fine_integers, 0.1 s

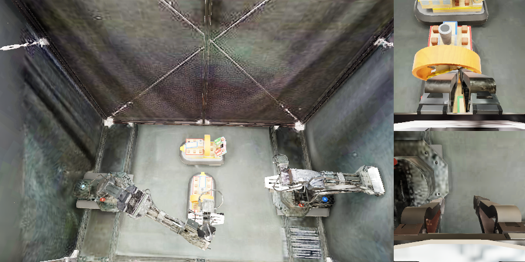R 1 -334 199, -1 0 -100, 0 100 0, 45. L -65 -16 155, 74 -2 -67, -3 -100 1, 0. Camera -219 19 1228, 44 2 -90, 3 -100 0
86,-33412,19907,6,-31324,-25,4474,-6532,-1567,15478,28573,-345,12635,0

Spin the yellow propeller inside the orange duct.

80,-33399,19915,10,-31321,-46,4512,-6514,-2278,14298,28627,-511,12731,0
